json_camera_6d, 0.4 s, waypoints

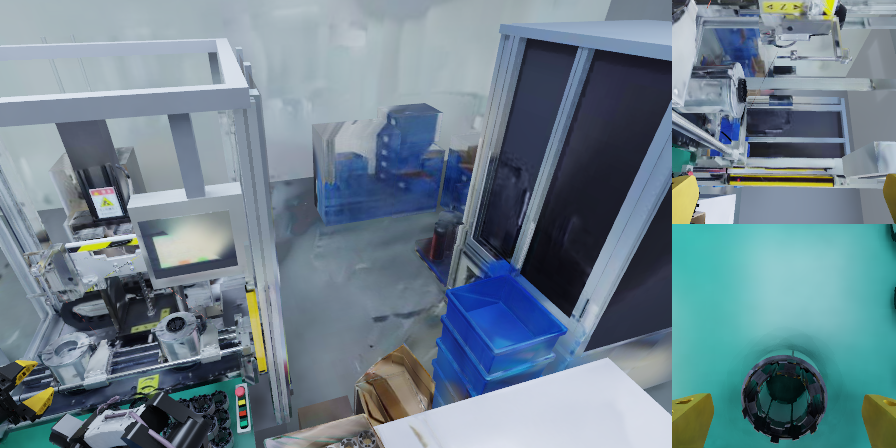R -551 596 977, -14 60 79, 96 -12 26, 77. L -724 380 933, 44 -46 77, -1 -86 -51, 94. Camera 1104, 0 -85 -53
{"right": {"position": [-0.551, 0.596, 0.977], "rotation": [-0.251, -0.791, 0.558, 0.958, -0.119, 0.263], "gripper": 0.077}, "left": {"position": [-0.724, 0.380, 0.933], "rotation": [-0.900, -0.213, 0.382, -0.012, -0.861, -0.508], "gripper": 0.094}}

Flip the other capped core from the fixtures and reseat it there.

{"right": {"position": [-0.536, 0.418, 1.018], "rotation": [-0.228, -0.933, 0.277, 0.957, -0.161, 0.243], "gripper": 0.078}, "left": {"position": [-0.724, 0.379, 0.933], "rotation": [-0.899, -0.213, 0.382, -0.012, -0.861, -0.508], "gripper": 0.094}}
